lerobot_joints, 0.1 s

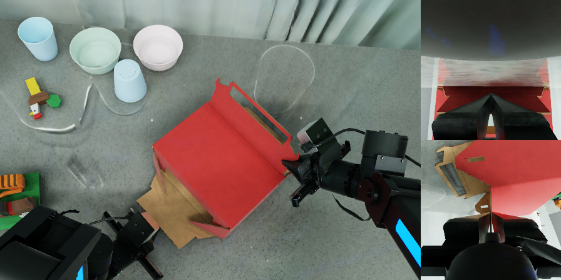R joints -9 104 63 -17 -41 -35, 424 -207 165, 47 59 -66, -66 73 17, 3. L joints -23 138 30 81 23 13, 335 39 19, 59 -67 -46, 75 66 0, 0. Camera 168 6 853, 40 -9 -91, -2 -100 8
{"right_j1.pos": -9.2, "right_j2.pos": 104.1, "right_j3.pos": 62.8, "right_j4.pos": -16.6, "right_j5.pos": -41.2, "right_j6.pos": -34.9, "right_grip.pos": 3, "left_j1.pos": -22.8, "left_j2.pos": 138.5, "left_j3.pos": 29.9, "left_j4.pos": 80.7, "left_j5.pos": 22.8, "left_j6.pos": 12.7, "left_grip.pos": 0}

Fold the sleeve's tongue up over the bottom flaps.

{"right_j1.pos": -9.2, "right_j2.pos": 104.1, "right_j3.pos": 62.8, "right_j4.pos": -16.6, "right_j5.pos": -41.2, "right_j6.pos": -34.9, "right_grip.pos": 0, "left_j1.pos": -22.6, "left_j2.pos": 139.0, "left_j3.pos": 29.9, "left_j4.pos": 81.6, "left_j5.pos": 22.5, "left_j6.pos": 12.3, "left_grip.pos": 0}
